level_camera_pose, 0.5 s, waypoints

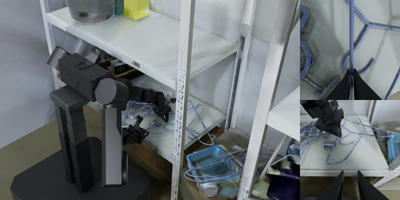R -22 1298 1485, 64 41 65, 72 0 -70, 23. L 95 1372 1674, 32 94 -13, 55 -30 -78, 5. Camera 1410, 0 59 81, 100 0 0
R495824621564541565572500430023 L524843668532594487555470422005

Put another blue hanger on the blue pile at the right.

R495824621564541565572500430024 L523847667531594486556470423000
